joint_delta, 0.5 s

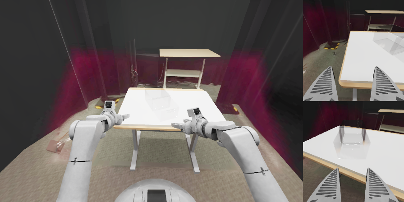R joints -76 -14 -4 -127 5 -63 17, 449 -144 63, 76 30 -57, 37 -93 0, 80. L joints 71 0 -1 -124 0 66 0, 496 237 82, 84 0 -55, 1 -100 0, 119. Base. Camera -116 26 597, 84 0 -55, 0 -100 0

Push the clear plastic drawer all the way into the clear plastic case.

R500500500500500500500499 B519511500
